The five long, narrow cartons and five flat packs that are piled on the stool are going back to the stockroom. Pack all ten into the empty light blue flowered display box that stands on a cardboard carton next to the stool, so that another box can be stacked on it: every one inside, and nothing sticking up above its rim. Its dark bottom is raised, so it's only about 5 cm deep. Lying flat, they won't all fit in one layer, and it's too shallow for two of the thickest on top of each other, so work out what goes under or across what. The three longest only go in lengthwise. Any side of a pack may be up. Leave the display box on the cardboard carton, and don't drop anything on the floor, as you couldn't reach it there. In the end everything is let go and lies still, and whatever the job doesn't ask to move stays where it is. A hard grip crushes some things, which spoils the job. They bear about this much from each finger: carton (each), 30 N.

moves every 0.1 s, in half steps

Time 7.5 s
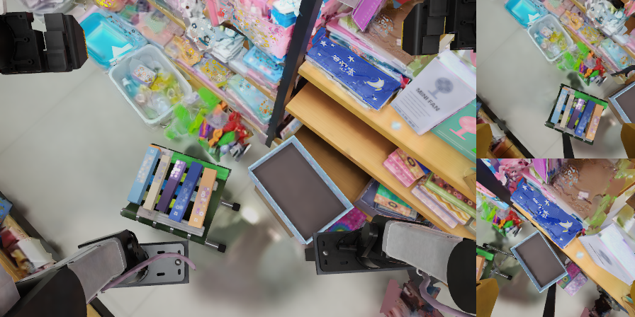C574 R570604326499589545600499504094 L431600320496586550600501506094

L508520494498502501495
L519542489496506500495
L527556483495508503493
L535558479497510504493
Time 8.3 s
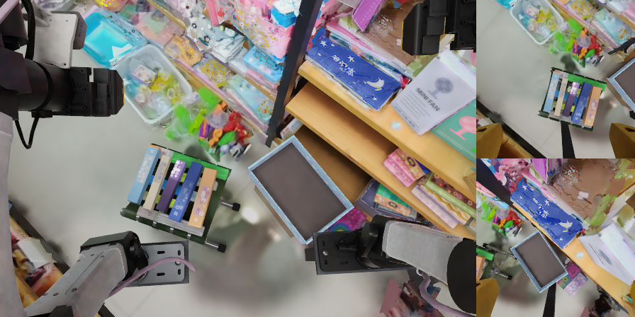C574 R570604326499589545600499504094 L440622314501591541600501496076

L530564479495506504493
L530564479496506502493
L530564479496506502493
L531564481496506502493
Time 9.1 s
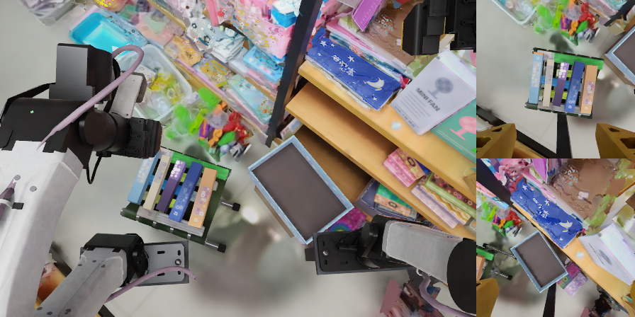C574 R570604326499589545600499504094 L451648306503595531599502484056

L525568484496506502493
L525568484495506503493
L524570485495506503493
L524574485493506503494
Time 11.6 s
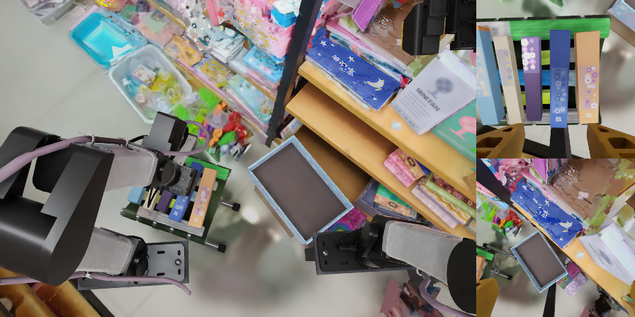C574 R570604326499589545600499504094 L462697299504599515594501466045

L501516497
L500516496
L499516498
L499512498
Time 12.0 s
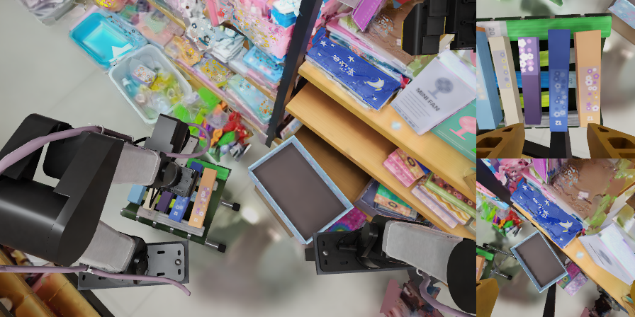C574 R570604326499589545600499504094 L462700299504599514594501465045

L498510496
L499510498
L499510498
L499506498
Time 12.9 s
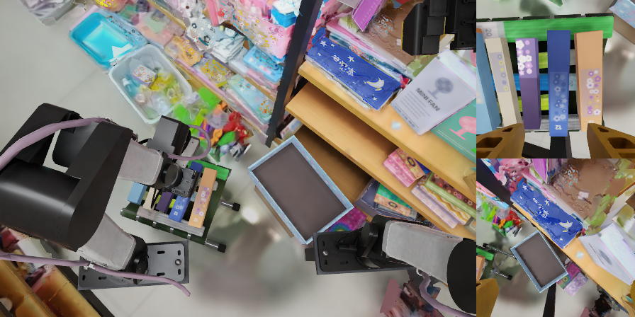C574 R570604326499589545600499504094 L463703299504599515594501465045

L504542500
L502542499
L500536500
L499534498
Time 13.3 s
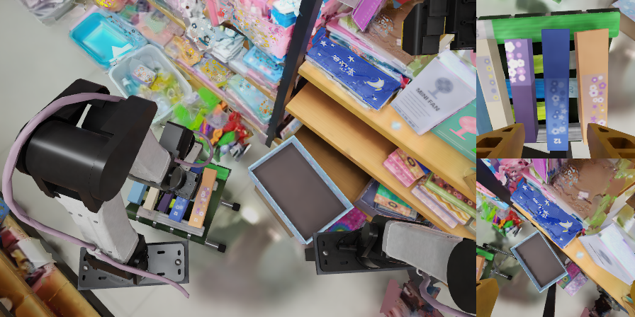C574 R570604326499589545600499504094 L463710299504599514593501464045

L500528500
L500526500
L499516503
L500508504
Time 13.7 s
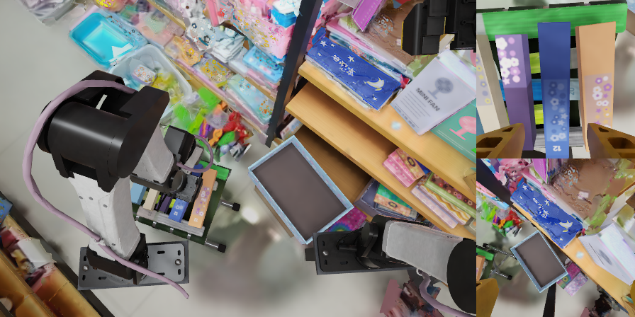C574 R570604326499589545600499504094 L463714298504599513593501463045

L502500508
L502500508
L502500510
L502498508
L502500508
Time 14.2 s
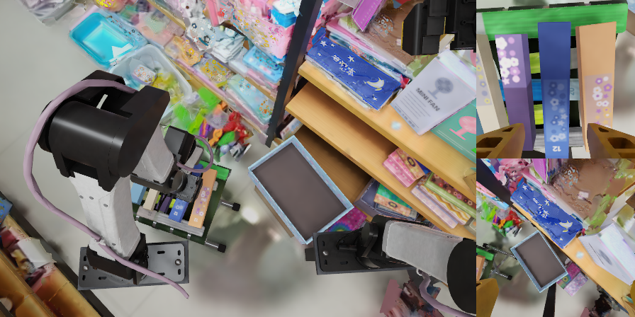C574 R570604326499589545600499504094 L463714298504599513593501464045

L502506508
L502512508
L501510506
L501510506
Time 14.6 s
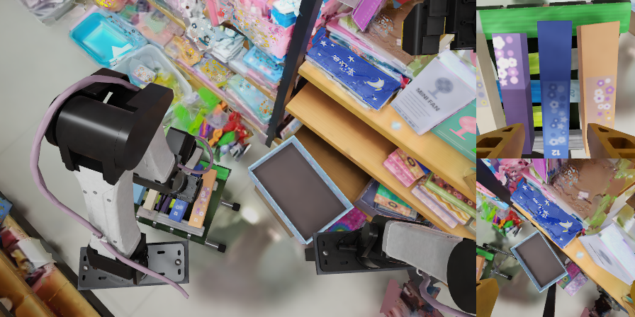C574 R570604326499589545600499504094 L463716298504599513593501464045

L502510508
L502512508
L501512506
L501506506
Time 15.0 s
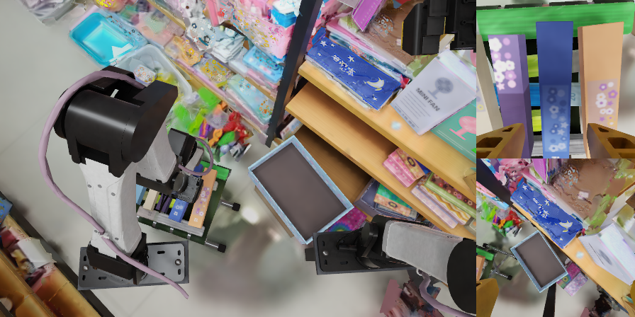C574 R570604326499589545600499504094 L463718298504599513593501464045

L501502506
L502500508
L502500508
L501500506
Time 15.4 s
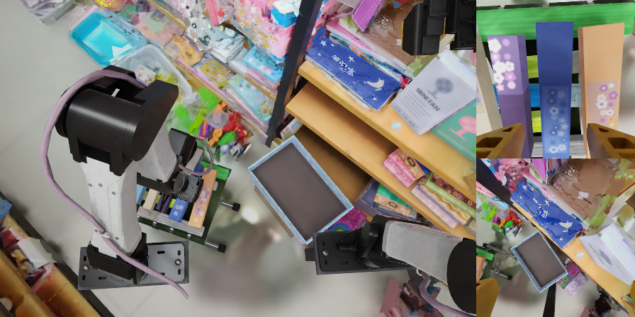C574 R570604326499589545600499504094 L463718299504599513593501464045

L500500504
hold
hold
L499514503
L499528503
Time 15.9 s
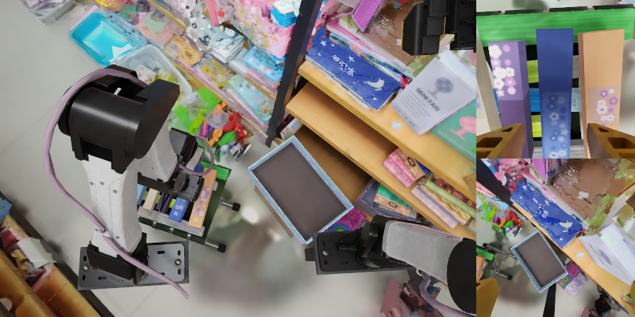C574 R570604326499589545600499504094 L464719300505599515593501464045

L495536498
L493532494
L496520495
L496516497
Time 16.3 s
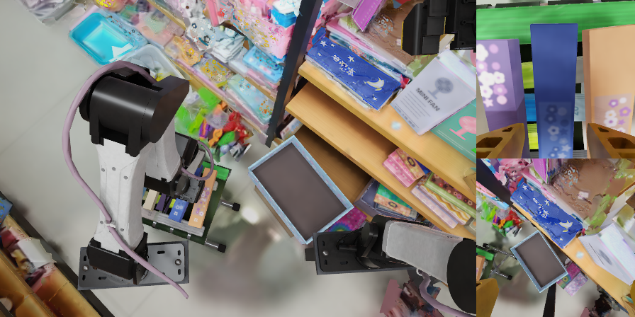C574 R570604326499589545600499504094 L463724299504599514593501464045

L497516499
L496514497
L496514495
L496514497
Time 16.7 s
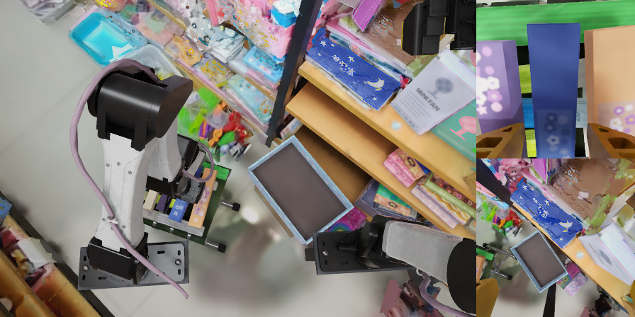C574 R570604326499589545600499504094 L463727300504599514593501464045

L496510497
L496510497
L496510497
L496508497
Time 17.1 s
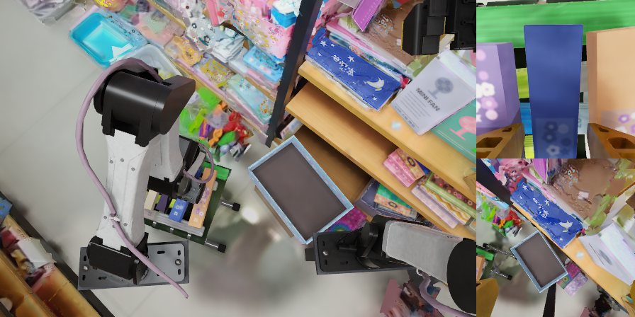C574 R570604326499589545600499504094 L464728300505599514593501464044

L496504495
L496502495
L496502495
L496502495
L496502495
L496502495
L496502495
L496502495
L496500497
L496500497
L496500497
L496500497
L496500497
L496500497
L496500497
L496500497
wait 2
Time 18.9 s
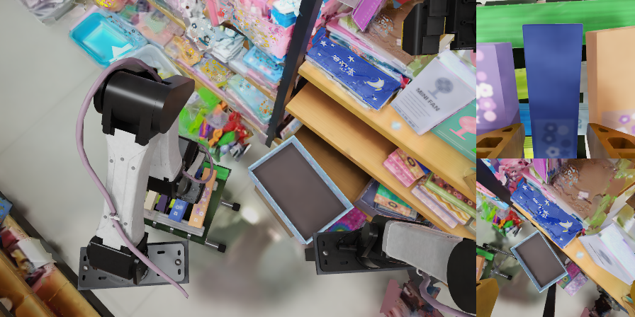C574 R570604326499589545600499504094 L463729300505599514593500464044

L497500499500500500495
L497500499500500500495
L498500496500500500493
L501500497500500500493
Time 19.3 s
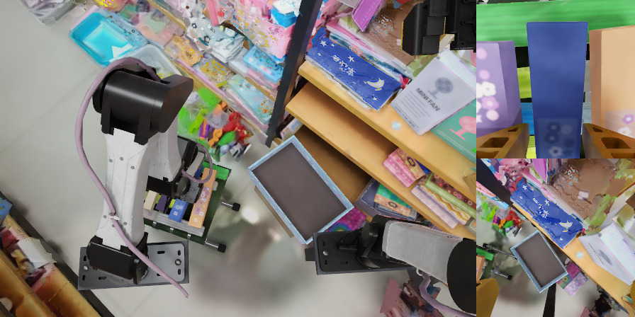C574 R570604326499589545600499504094 L463729299505599514593501464036

L502500499500500500493
L505498502502500499493
L505498502501500497493
L506498504501500497493
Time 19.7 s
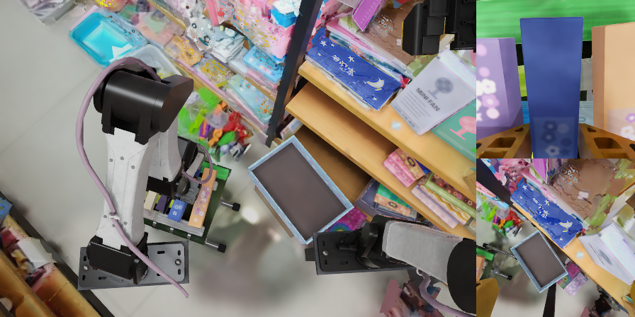C574 R570604326499589545600499504094 L463729299504599514593501465030

L507498506501500497495
L506498504501500497495
L509478515507500497506
L514458529511500495500
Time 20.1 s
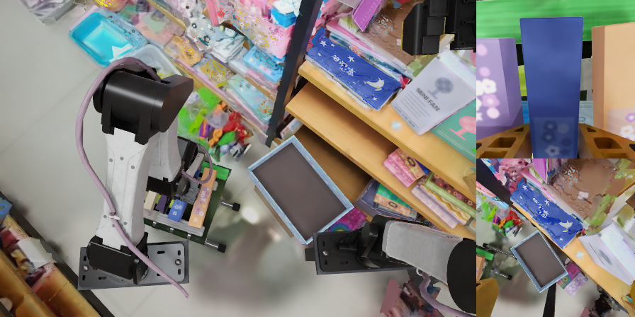C574 R570604326499589545600499504094 L463728299504599514594501465030

L516438530511500495500
L519430526511500495500
L538434515509502496500
L559442508506506495500
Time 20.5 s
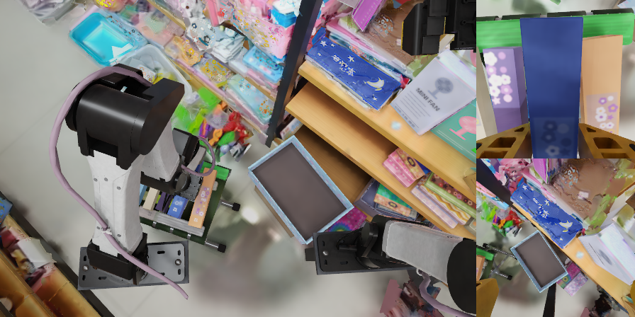C574 R570604326499589545600499504094 L466719300505599515593501463030

L576454502506508495500
L583466503506506495500
L588476505508506494500
L593478514510506493500
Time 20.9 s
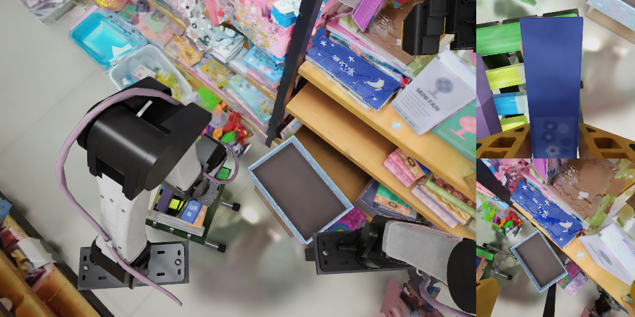C574 R570604326499589545600499504094 L477715296506599513589500455030

L596480517510506493500
L596482517510506493500
L598484516510506493500
L595490511508506494500
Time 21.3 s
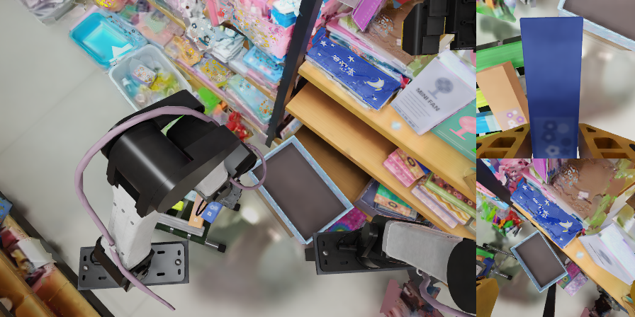C574 R570604326499589545600499504094 L491714296509598515585500448030

L594494507506508495500
L589500502505508496500
L586502500504508498500
L588500499504510498500
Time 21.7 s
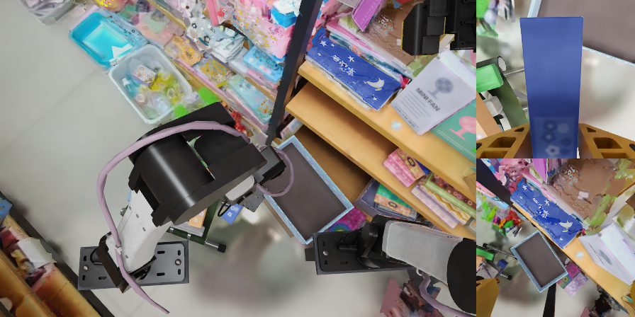C574 R570604326499589545600499504094 L504714294511598515582500442030

L590500500505510497500
L593500501505510497500
L593500501505510497500
L594498503505510496500
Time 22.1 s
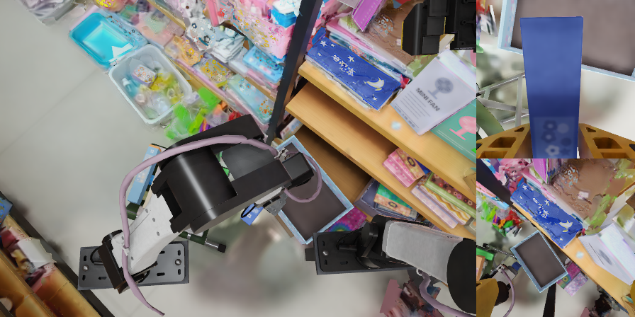C574 R570604326499589545600499504094 L518715293512598515577500436030

L596496502506512495500
L598496501506512495500
L597498499506514495500
L596500497506512495500
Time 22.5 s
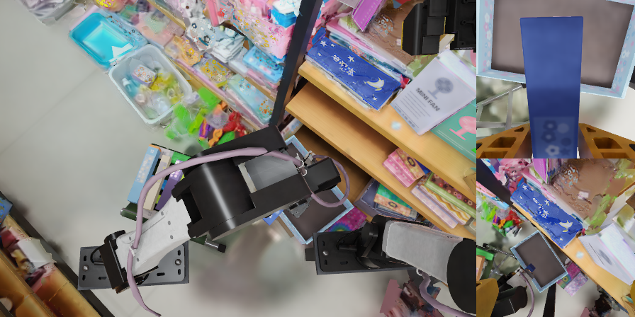C574 R570604326499589545600499504094 L532716292514598515572500430030

L596500497505512496500
L596502497505514496500
L594504498506514495500
L590504498506514495500
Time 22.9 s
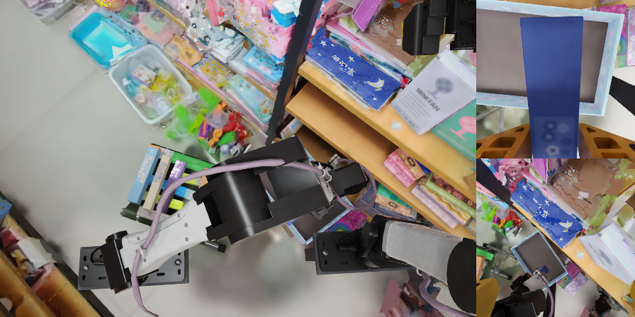C574 R570604326499589545600499504094 L545717291516597515567500426030

L578508497505514497500
L570510498505514497500
L560512501505512496500
L553514500505512496500
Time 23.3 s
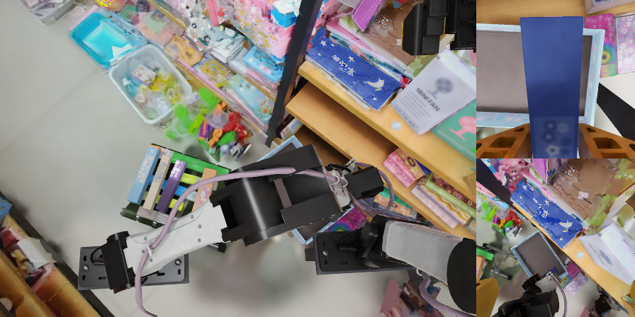C574 R570604326499589545600499504094 L554720290518597515564500423030

L539518499505510497500
L532520498504510498500
L523514498504508498500
L521504501504506498500
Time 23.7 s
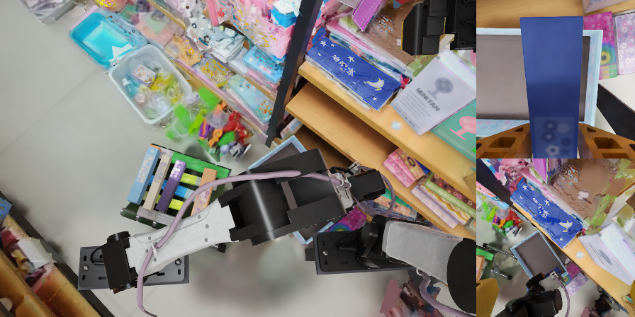C574 R570604326499589545600499504094 L556724290517597515562501421030

L523496502505506496500
L526492503505506496500
L523494502505506496500
L523494502505504496500
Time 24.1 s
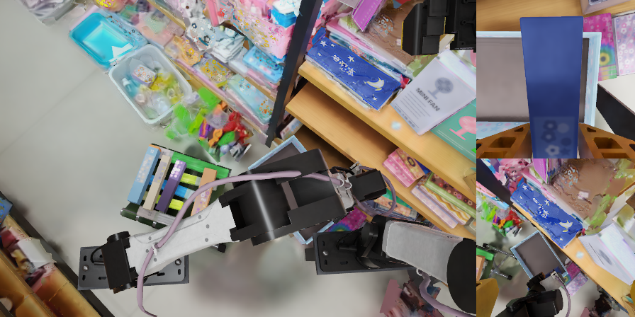C574 R570604326499589545600499504094 L557724290518597515561501421030

L516496501503504496500
L512504501
L505512502
L503514501
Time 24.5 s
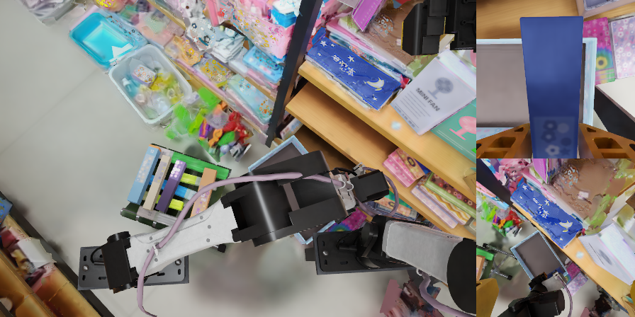C574 R570604326499589545600499504094 L559724290519597516559501420030

L500514500
L503514501
L504512503
L504512503
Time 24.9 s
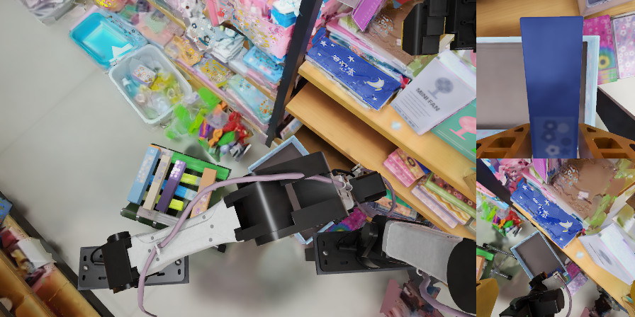C574 R570604326499589545600499504094 L558727290519597516559501420030

L503508501
L503502501
L504498503
L504498503
L504498503
L504498503
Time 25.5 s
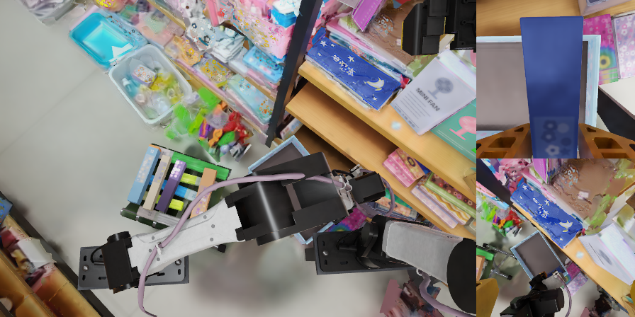C574 R570604326499589545600499504094 L558728290519597516559501419030

hold
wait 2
L504514498
L505530496
L499544494
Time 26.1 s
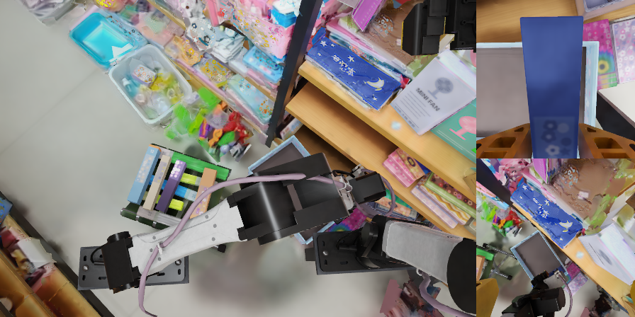C574 R570604326499589545600499504094 L560730290521596516559501419030

L492548493
L492542493
L497534495501500502500
L501520497
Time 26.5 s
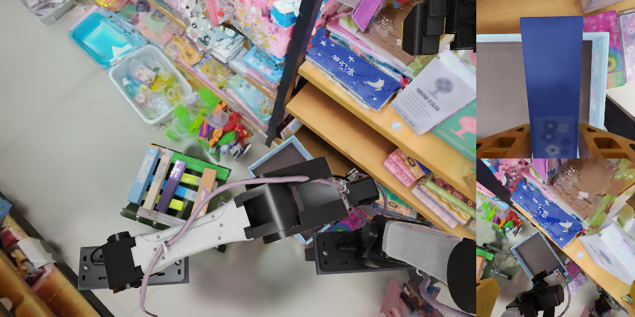C574 R570604326499589545600499504094 L559737290520597516559501419030

L501516497
L499516498
L498516496
L496518495
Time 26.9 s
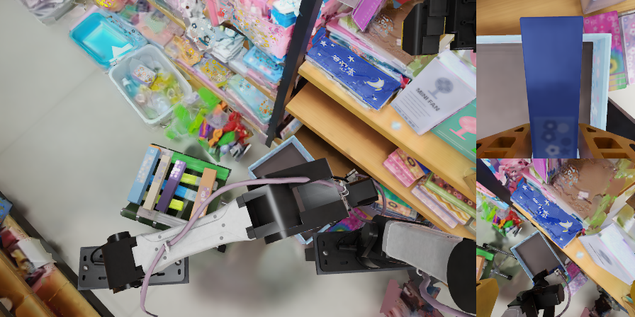C574 R570604326499589545600499504094 L559739290520597516559501419030

L496518495
L498518496
L498516496
L498512496
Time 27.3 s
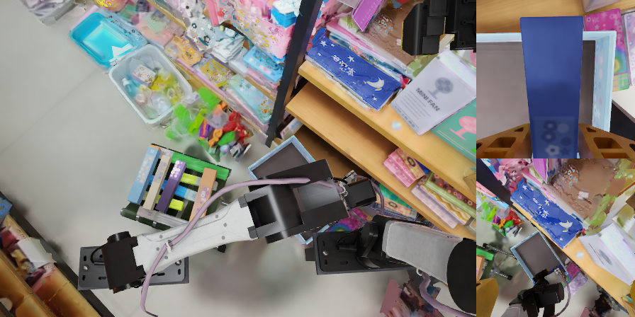C574 R570604326499589545600499504094 L559741290520597516559502419030

L497508495
L498504496
L498504496
L498504496
L498504496
L496504495
L496502497
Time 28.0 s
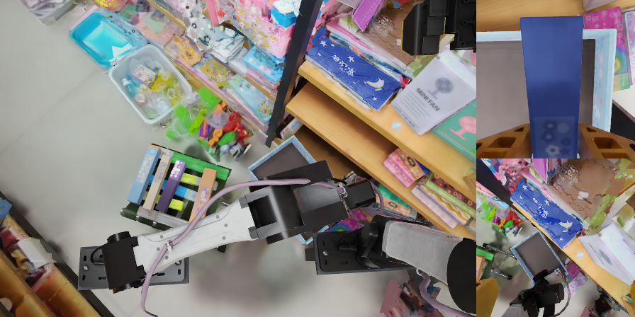C574 R570604326499589545600499504094 L559742289520597516559502419030

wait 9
L496508495
L493514494
L489522492
L486528489
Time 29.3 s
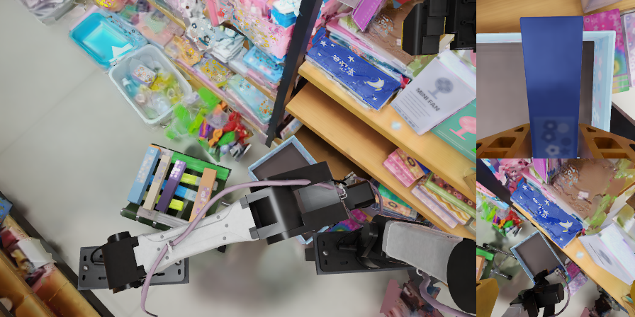C574 R570604326499589545600499504094 L559743289521596517559501419030

L483532488
L484532490
L486532493
L489532494
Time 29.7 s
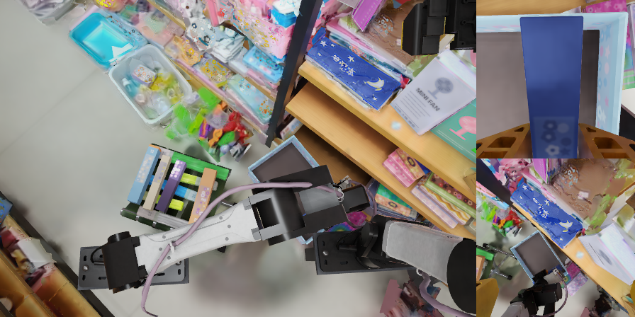C574 R570604326499589545600499504094 L557748288520597516559502419030

L493532499497498504500
L497530504495498504500
L500532504492500511500
L502532504487500515500
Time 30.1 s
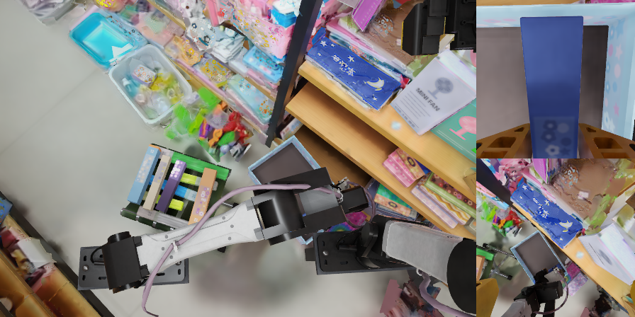C574 R570604326499589545600499504094 L557752288516597516559503419030

L504530503486500513500
L504528505486500509500
L503520507489500505500
L503516507491500504500
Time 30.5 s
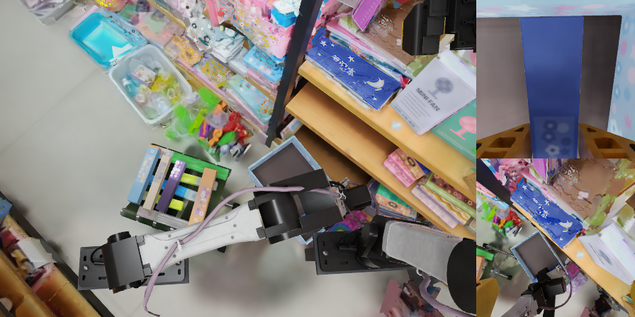C574 R570604326499589545600499504094 L558757288509599512559504419030

L505514506493500503500
L505512506494500501500
L505510506
L503508507
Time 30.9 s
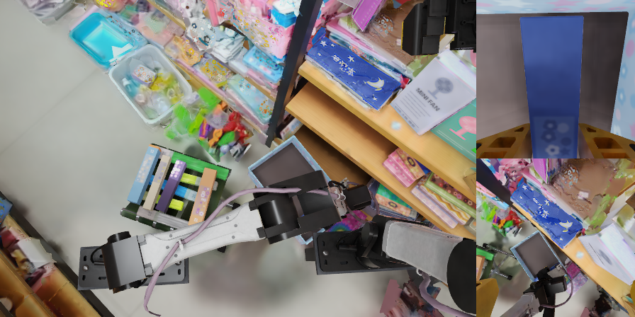C574 R570604326499589545600499504094 L558759288508599510559504419030

L503504507
L503504507
L504500509
L503500507
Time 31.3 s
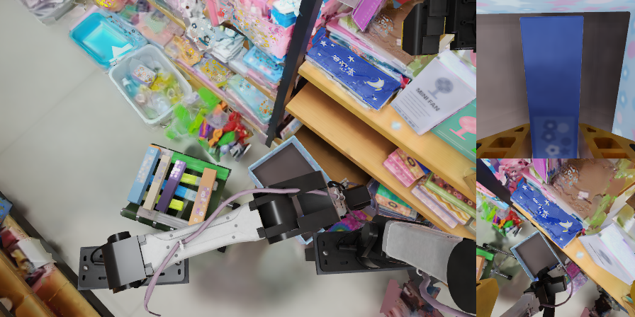C574 R570604326499589545600499504094 L558760288508599510559504419030

L503498507
L503498507
L503498507
L502500504
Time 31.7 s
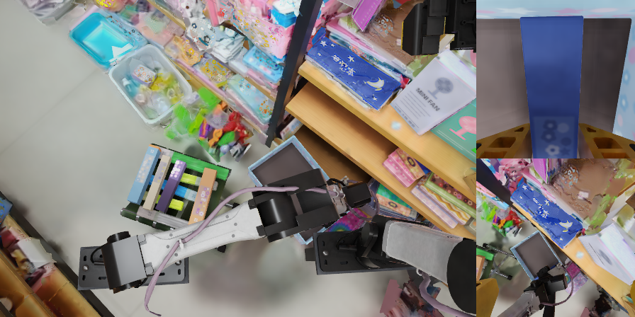C574 R570604326499589545600499504094 L558760289509599509560502420030

hold
hold
hold
hold
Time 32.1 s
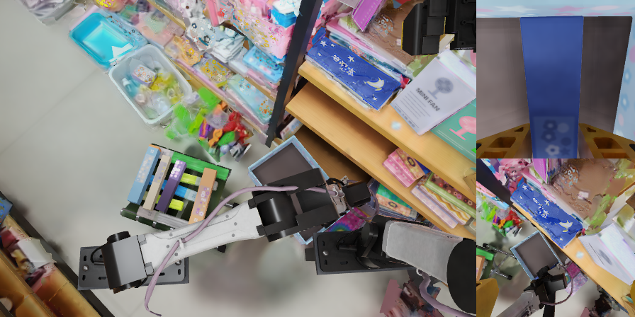C574 R570604326499589545600499504094 L558760289509599508559502419030

hold
L500500500500500500514
L500500500500500500513
L500500500500500500508
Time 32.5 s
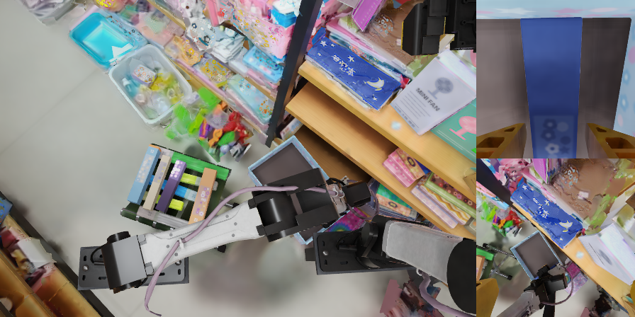C574 R570604326499589545600499504094 L558760289509599508559502419042

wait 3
L518466505502500495500
L536434512504500489500
L534412511503500492500
L534392511504500489500
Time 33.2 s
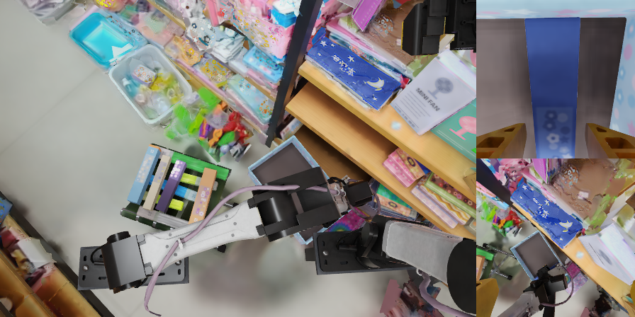C574 R570604326499589545600499504094 L558756289508599508559502419042

L525366511504494489509
L512354507505486491509
L490348507504478494505
L474348506504474494500
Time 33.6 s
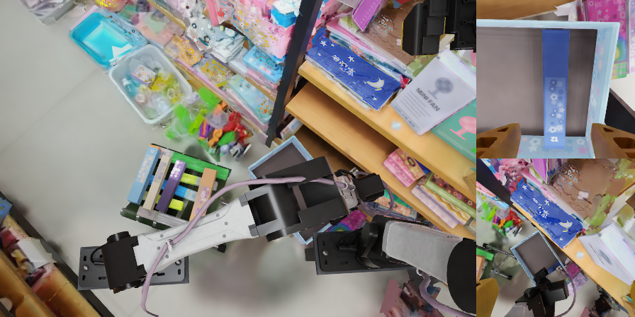C574 R570604326499589545600499504094 L558737289510599509563501422051

L446358507505470496500
L425368510505468497500
L419394516505468497500
L424416518507472497500
